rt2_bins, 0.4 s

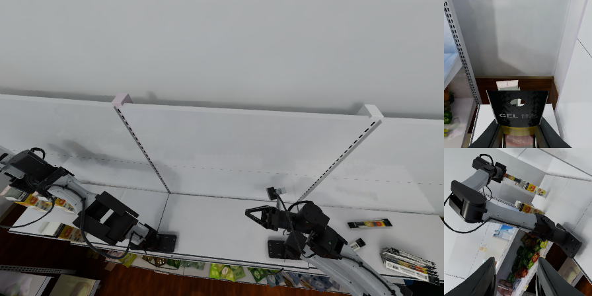R 66 -94 297, 16 99 -4, 41 -10 -91, 32. L 136 741 343, 7 96 -26, 100 -7 0, 24. Camera -121 -12 882, 62 3 -78, 5 -100 0

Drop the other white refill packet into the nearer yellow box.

0 128 128 128 128 128 128 174 130 133 115 121 131 128 210
